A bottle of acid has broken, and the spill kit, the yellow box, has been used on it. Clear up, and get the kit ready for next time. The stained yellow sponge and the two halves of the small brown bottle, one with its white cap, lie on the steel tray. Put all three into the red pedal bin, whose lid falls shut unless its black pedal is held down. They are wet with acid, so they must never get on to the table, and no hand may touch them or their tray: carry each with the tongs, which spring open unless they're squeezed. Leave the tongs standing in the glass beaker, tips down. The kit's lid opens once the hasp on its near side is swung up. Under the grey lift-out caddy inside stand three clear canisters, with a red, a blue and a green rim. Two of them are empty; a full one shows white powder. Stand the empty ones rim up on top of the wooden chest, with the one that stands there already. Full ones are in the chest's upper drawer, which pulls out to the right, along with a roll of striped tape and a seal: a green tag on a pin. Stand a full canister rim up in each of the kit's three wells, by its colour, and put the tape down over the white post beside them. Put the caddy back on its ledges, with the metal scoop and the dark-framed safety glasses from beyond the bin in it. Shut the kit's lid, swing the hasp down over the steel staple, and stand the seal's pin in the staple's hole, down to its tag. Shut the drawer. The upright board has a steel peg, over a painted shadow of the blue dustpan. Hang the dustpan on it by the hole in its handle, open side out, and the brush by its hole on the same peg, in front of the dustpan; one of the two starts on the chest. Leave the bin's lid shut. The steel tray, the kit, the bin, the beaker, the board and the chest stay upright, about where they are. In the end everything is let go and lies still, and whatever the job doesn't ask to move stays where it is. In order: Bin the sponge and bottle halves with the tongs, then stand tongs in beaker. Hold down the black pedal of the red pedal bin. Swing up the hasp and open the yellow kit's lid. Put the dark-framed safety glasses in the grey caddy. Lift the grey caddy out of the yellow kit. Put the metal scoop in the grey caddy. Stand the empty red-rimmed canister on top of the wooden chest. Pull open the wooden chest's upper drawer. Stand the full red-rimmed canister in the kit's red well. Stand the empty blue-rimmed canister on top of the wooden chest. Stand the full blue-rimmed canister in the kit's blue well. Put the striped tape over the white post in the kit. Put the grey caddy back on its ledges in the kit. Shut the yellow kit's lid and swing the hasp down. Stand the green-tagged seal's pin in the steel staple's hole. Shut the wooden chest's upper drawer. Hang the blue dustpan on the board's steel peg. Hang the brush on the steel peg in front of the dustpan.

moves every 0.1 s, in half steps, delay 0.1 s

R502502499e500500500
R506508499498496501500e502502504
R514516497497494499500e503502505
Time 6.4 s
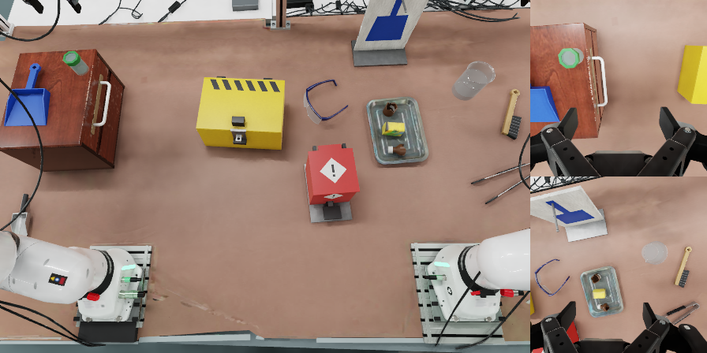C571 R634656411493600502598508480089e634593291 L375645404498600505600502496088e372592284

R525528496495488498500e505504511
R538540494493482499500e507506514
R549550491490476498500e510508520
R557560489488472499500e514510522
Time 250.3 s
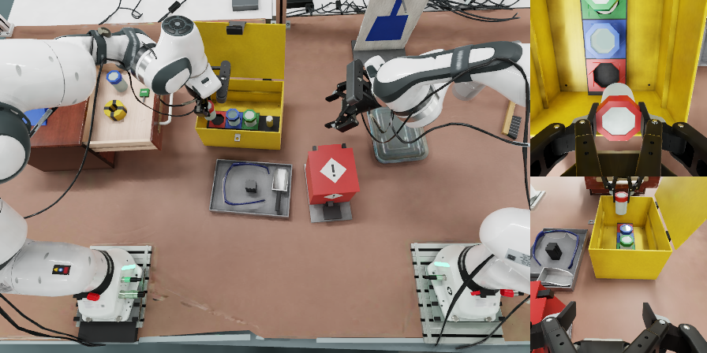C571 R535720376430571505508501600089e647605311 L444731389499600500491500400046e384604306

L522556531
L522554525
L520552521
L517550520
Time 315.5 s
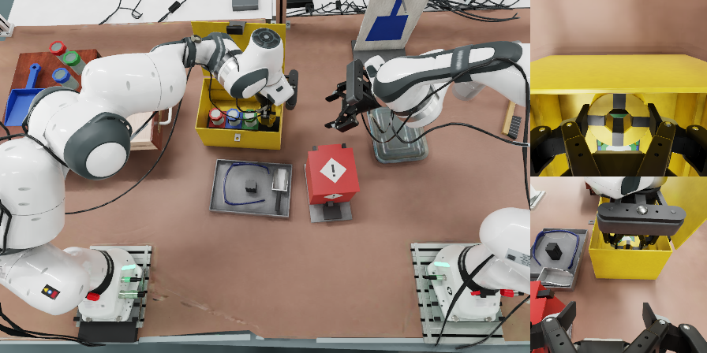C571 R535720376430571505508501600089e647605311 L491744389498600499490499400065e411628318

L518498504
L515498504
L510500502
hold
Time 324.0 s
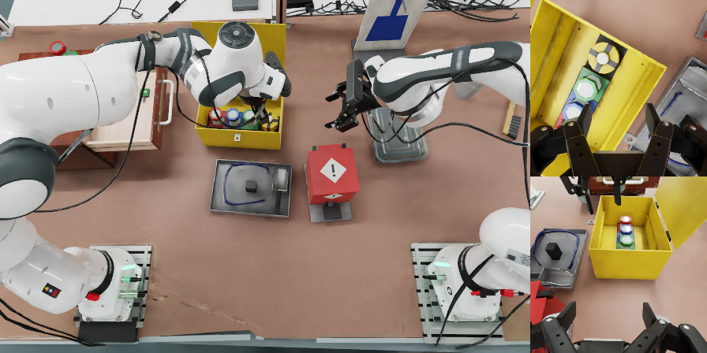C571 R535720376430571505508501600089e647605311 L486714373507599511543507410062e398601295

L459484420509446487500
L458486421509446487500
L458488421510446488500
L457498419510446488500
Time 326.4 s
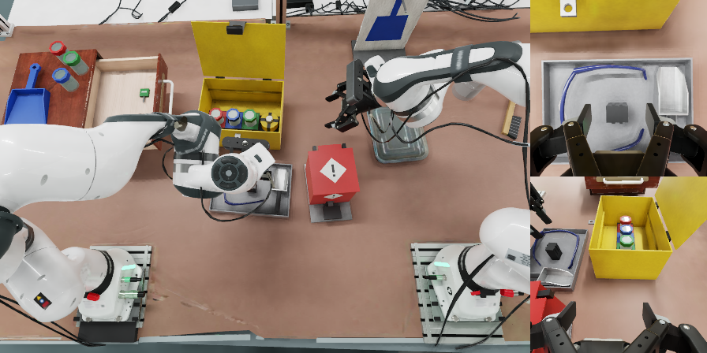C571 R535720376430571505508501600089e647605311 L479733332502594534599502489062e395594278

L491516482499496498500
L490512485
L491510487
L490508489
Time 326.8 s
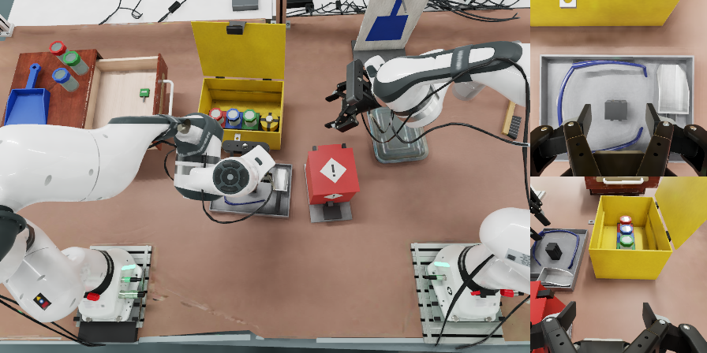C571 R535720376430571505508501600089e647605311 L479734330502594534600501491062e396594278

L490506489
L491506491
L491506491
L491504491
L492502493
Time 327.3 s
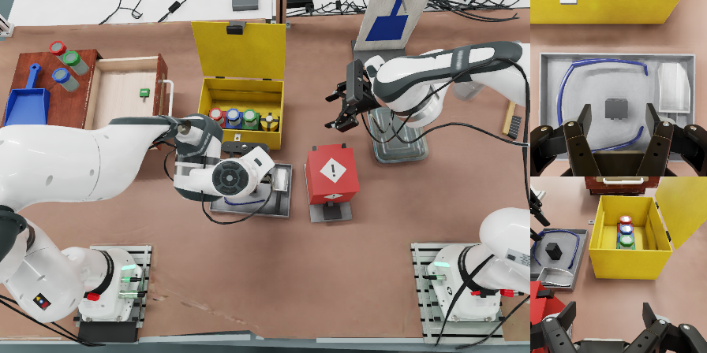C571 R535720376430571505508501600089e647605311 L479735330502594534600501491062e396594278

L494498496
L497496499
L498494501
L499494503
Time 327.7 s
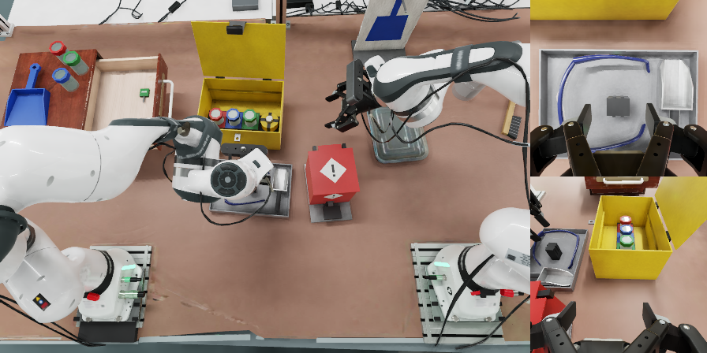C571 R535720376430571505508501600089e647605311 L478735329502594534600501491062e396594278

L498494501
L498494501
L498494501
L498494501
L498494501
L498496501
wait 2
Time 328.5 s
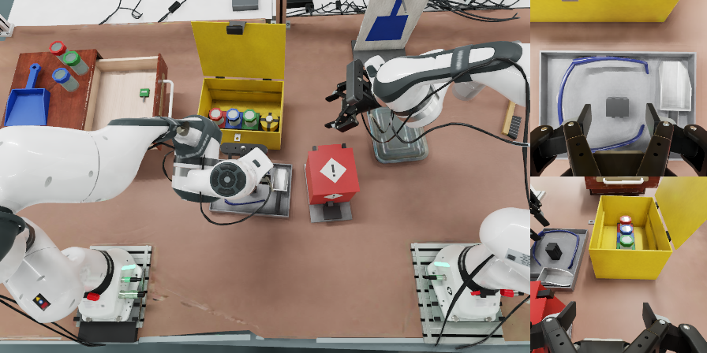C571 R535720376430571505508501600089e647605311 L479735329503594534600500491062e396594278

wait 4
L503522501
L506544504
L508562503
L513578500497502499500
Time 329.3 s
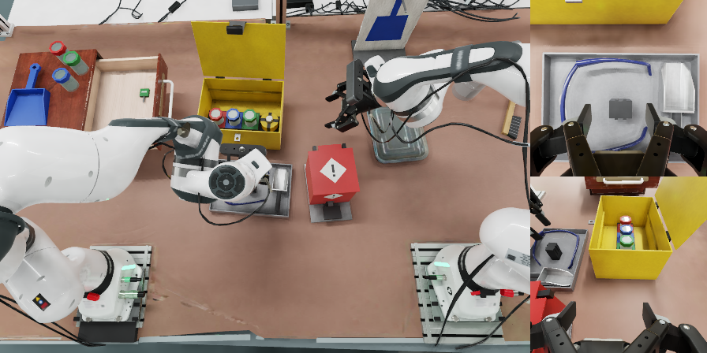C571 R535720376430571505508501600089e647605311 L477736330502593536600501491062e396594278

L517586498
L520584499493502499500
L523568502493500499500
L525556505
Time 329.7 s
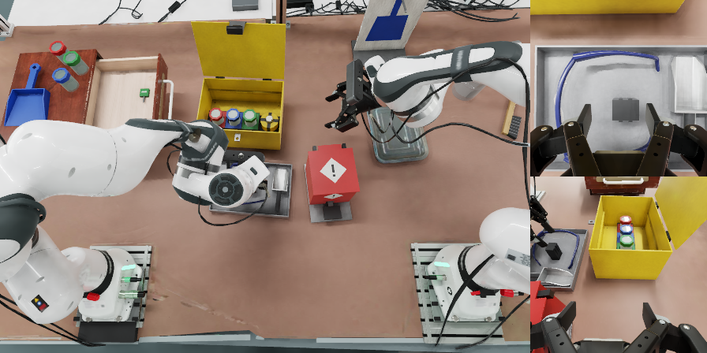C571 R535720376430571505508501600089e647605311 L476745329502593536600501490062e400597282

L526548507
L526544507
L525544505
L522544504
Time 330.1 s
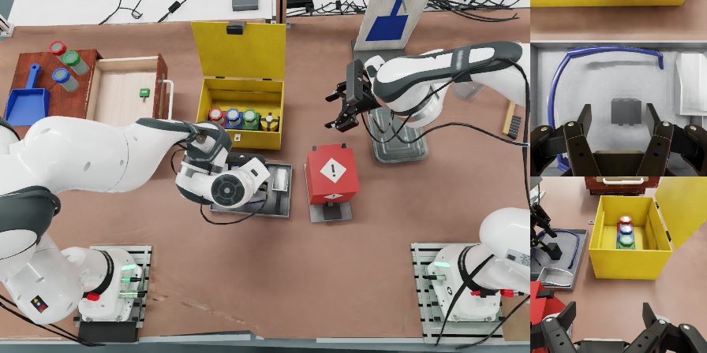C571 R535720376430571505508501600089e647605311 L476749329502593536600501490062e403599285

L521540503
L521540501
L519538502
L520534503
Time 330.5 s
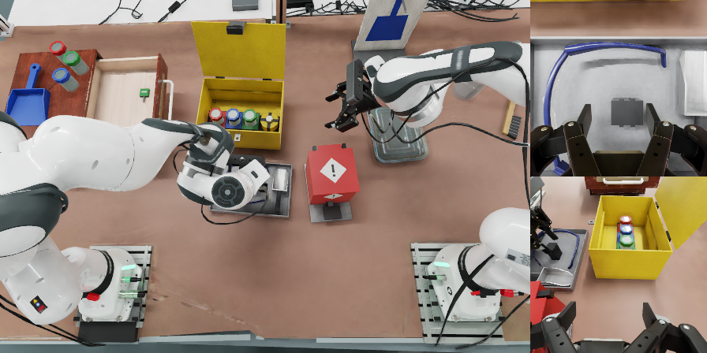C571 R535720376430571505508501600089e647605311 L476751328502593536600501490062e404600286

L520530503
L522526504
L522524504
L522524504
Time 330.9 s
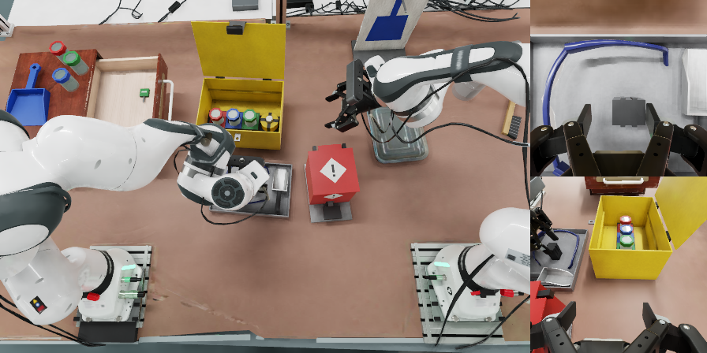C571 R535720376430571505508501600089e647605311 L476752328502593536600501490062e405601286

L522524504
L520524503
L513520503
L507514501498500501460
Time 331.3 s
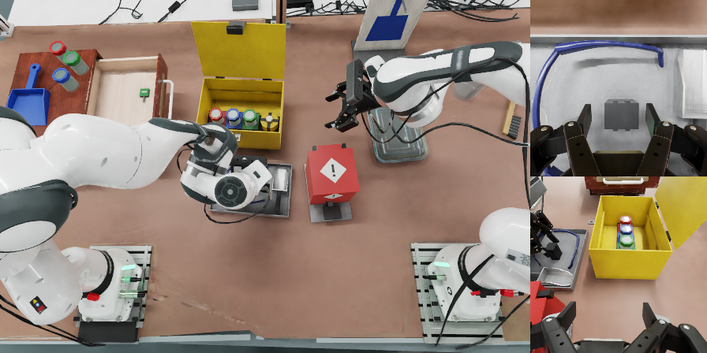C571 R535720376430571505508501600089e647605311 L478754329503594535600500490062e407602288

L503504501500500500460
L500496500502500499460
L498492501502500499460
L497492499502500499465
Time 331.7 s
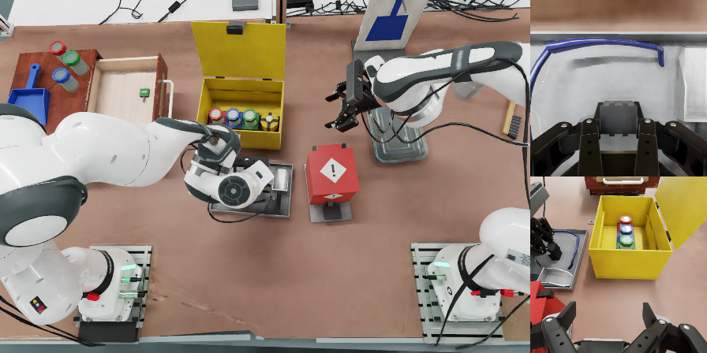C571 R535720376430571505508501600089e647605311 L479756329503594534600501490035e408604289

L497492499500500500465
L497492499500500500465
L497492499
L497492499
L497492499
L497492499
L497492499
L497492499
L497492499
L497492499
L497492499
L497492499
L497492499
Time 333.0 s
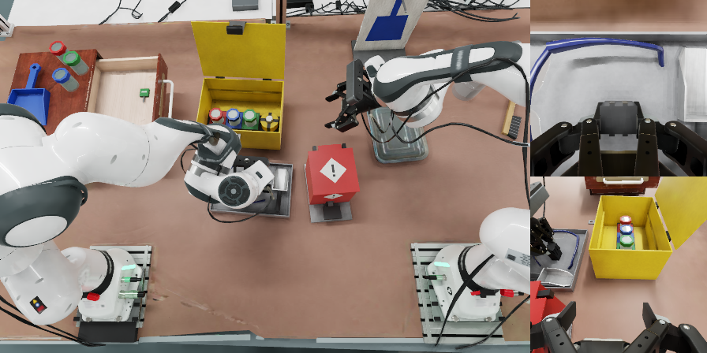C571 R535720376430571505508501600089e647605311 L479756329503594534600500491035e408604289

L497492499
L496494497
L494498496
L494500496
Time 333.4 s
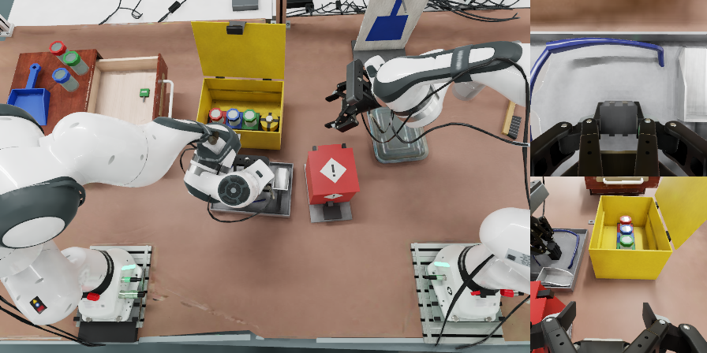C571 R535720376430571505508501600089e647605311 L479755329503594534600500490035e408603289

L496500497
hold
hold
hold
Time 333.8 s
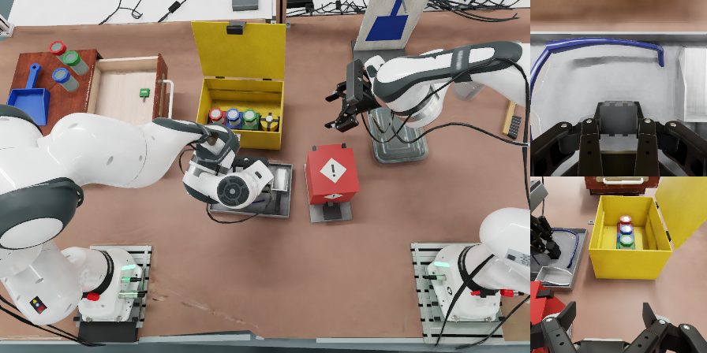C571 R535720376430571505508501600089e647605311 L478755329503594534600500490035e407602288

hold
L499476503
L499450503
L497408504
L493374504
L488350504
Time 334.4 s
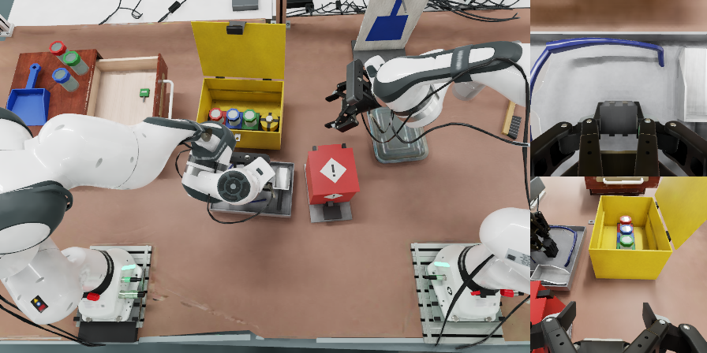C571 R535720376430571505508501600089e647605311 L480748328503595532600500490035e404600285

L486338503505500502490
L484338508507500501490
L484346513
L482374540
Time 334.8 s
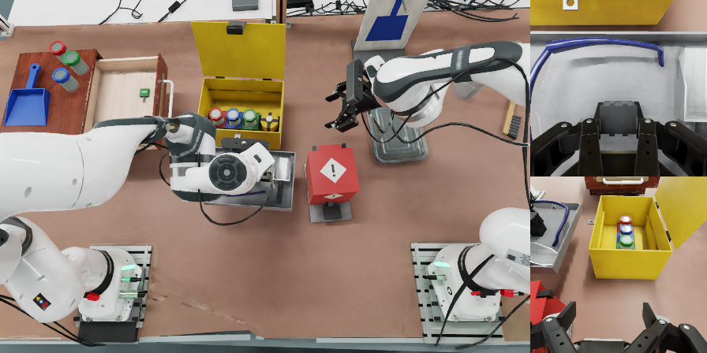C571 R535720376430571505508501600089e647605311 L480725329503594533600500490035e391592273

L483400564
L484440589504498498490
L489470602
L495490610503498496490
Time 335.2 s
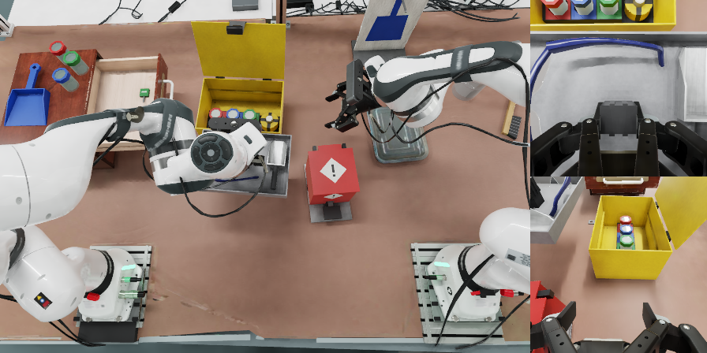C571 R535720376430571505508501600089e647605311 L475709338504593536600500490035e383589264

L508498583
L517502588
L523506594503500496490
L522508610
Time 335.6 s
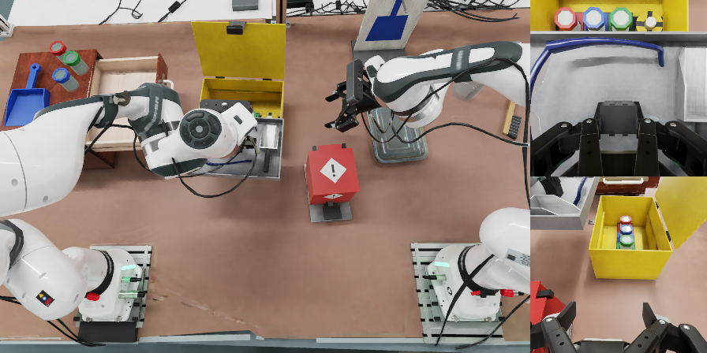C571 R535720376430571505508501600089e647605311 L471708348504593537600499491035e383589266

L524510596
L523512603503502496490
L521512608505502497490
L519512614507502496490
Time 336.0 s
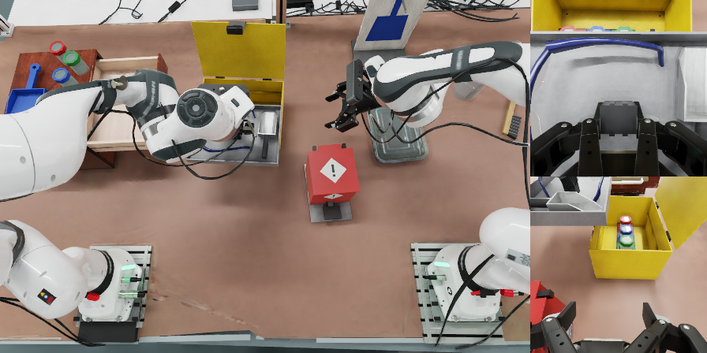C571 R535720376430571505508501600089e647605311 L470708358505593537600498492035e385590271

L517510622507502496490
L516512624505502497490
L517514617505502497490
L517516610
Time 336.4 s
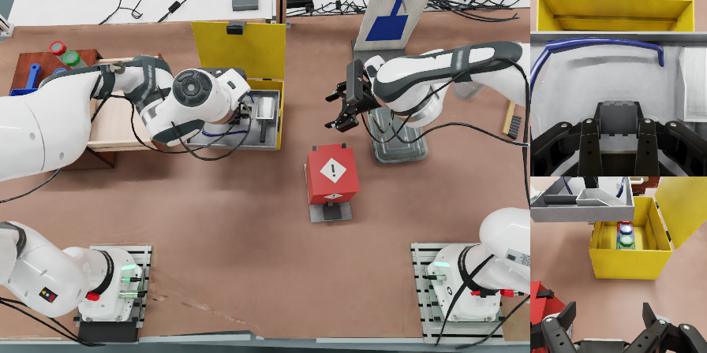C571 R535720376430571505508501600089e647605311 L468707370507592538600496492035e386591276

L521522595
L523526585
L525532577
L526536574
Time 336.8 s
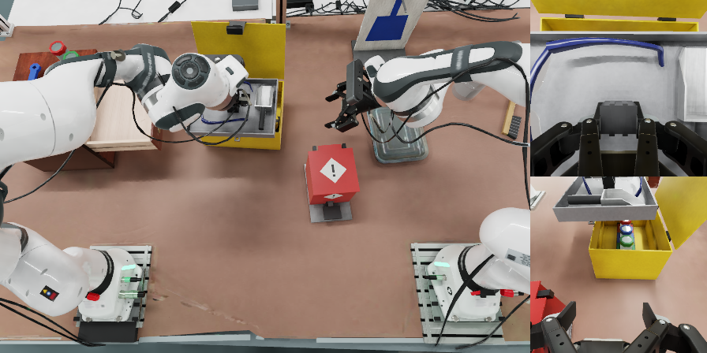C571 R535720376430571505508501600089e647605311 L468708380507592539600496492035e389593282

L526538570
L525538568
L523532558
L521530554507502501490
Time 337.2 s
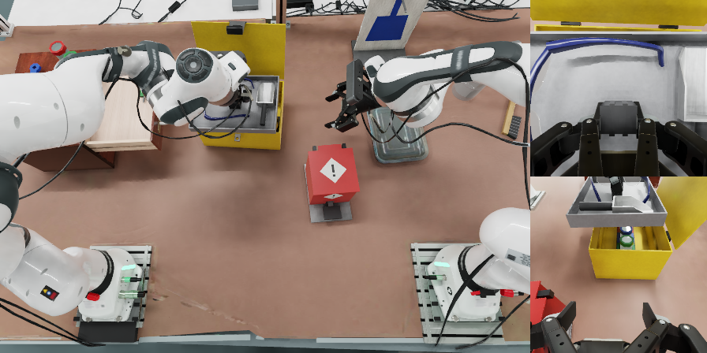C571 R535720376430571505508501600089e647605311 L469711384508592538600495492035e391595286

L519528551507502501490
L517526547
L518528545
L518530545
